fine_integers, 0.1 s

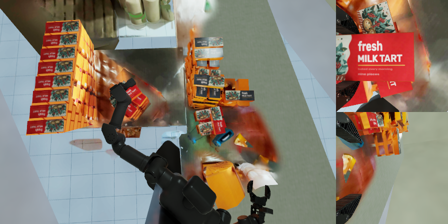R 374 -434 352, 89 38 -24, 38 -92 -4, 105. L 215 752 348, 1 0 -100, -21 -98 0, 87. Camera 182 285 1615, 12 10 -99, 64 -77 0
37374,-43423,35195,-22477,-4065,-17411,10520,21521,75197,34763,-31205,3294,-116,8739

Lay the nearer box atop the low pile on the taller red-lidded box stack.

37374,-43423,35195,-22477,-4065,-17411,10520,21528,75196,34365,-31175,3320,-100,7188
